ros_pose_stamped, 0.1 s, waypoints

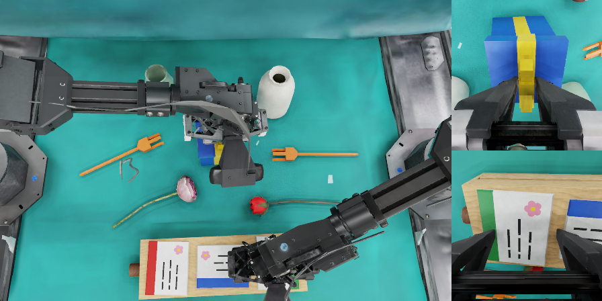R -188 -98 80, 0 -10 -100, -3 99 -10, 69. L 64 -1 118, 15 17 -98, -11 98 15, 18. Camera -222 0 827, 33 -2 -94, -1 -100 2
right_pose: {position: {x: -0.1881, y: -0.0977, z: 0.0799}, orientation: {x: 0.013, y: -0.999, z: 0.049, w: 0.002}}
right_gripper: {position: 0.0694}
left_pose: {position: {x: 0.0636, y: -0.0012, z: 0.1183}, orientation: {x: -0.049, y: 0.993, z: 0.080, w: 0.077}}
left_gripper: {position: 0.0175}

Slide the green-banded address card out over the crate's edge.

right_pose: {position: {x: -0.1862, y: -0.1272, z: 0.0775}, orientation: {x: 0.013, y: -0.999, z: 0.050, w: -0.003}}
right_gripper: {position: 0.0700}
left_pose: {position: {x: 0.0718, y: 0.0028, z: 0.1186}, orientation: {x: -0.053, y: 0.992, z: 0.080, w: 0.079}}
left_gripper: {position: 0.0024}
